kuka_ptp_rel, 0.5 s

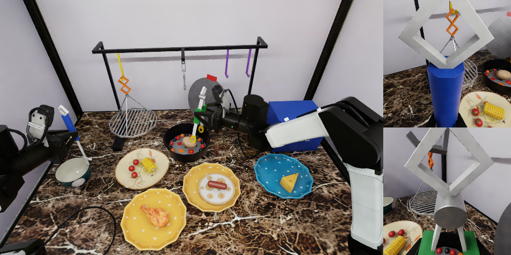R joints 34 116 68 49 -27 0, 435 -25 217, 51 86 0, 86 -51 -1, 50. L joints 10 44 26 5 32 9, 304 360 242, 90 -39 -20, -40 -92 -4, 18. Camera -173 13 659, 76 -1 -65, -2 -100 -2

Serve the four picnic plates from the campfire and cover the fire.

R: GRIP(49.0)
L: PTP_REL {A1 0.05, A2 0.07, A3 0.36, A4 0.02, A5 0.05, A6 0.06}
L: GRIP(10.5)
